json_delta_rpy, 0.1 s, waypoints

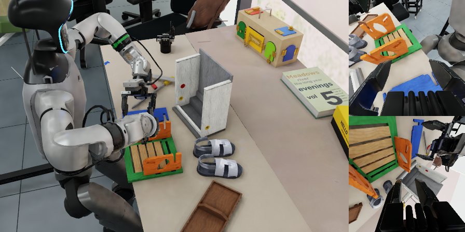R 242 -93 131, 32 64 -70, 2 73 68, 28. L 207 37 66, -21 -79 -58, -91 38 -18, 79. Camera 159 -756 767, 16 73 -67, 98 -21 0

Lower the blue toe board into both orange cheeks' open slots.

{"right": {"position": {"x": 5.5, "y": -3.2, "z": 12.0}, "rotation": {"roll": 13.2, "pitch": -1.4, "yaw": -6.7}}, "left": {"position": {"x": 8.7, "y": 12.5, "z": 2.0}, "rotation": {"roll": 8.0, "pitch": -7.3, "yaw": -10.3}, "grip": 1.00}}
